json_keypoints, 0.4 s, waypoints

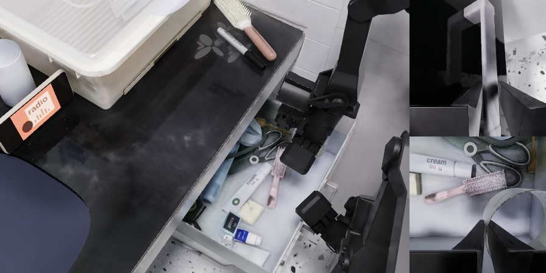R 259 -198 171, 16 -2 -99, 0 -100 2, 1. L 157 -95 108, 52 -49 -70, -80 2 -60, 13. Camera 142 396 1053, 30 -47 -83, -85 -53 0
{"right": {"points": [239.8, -195.4, 289.2, 259.2, -187.4, 170.6, 259.1, -208.5, 171.0]}, "left": {"points": [94.9, -35.5, 191.6, 144.1, -94.5, 97.9, 170.4, -95.0, 118.0]}}

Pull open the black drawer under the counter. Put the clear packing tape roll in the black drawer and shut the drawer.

{"right": {"points": [231.3, -195.7, 220.3, 247.5, -188.1, 101.2, 247.5, -208.1, 101.6]}, "left": {"points": [95.0, -35.6, 191.7, 149.4, -94.6, 101.9, 165.3, -94.9, 114.0]}}
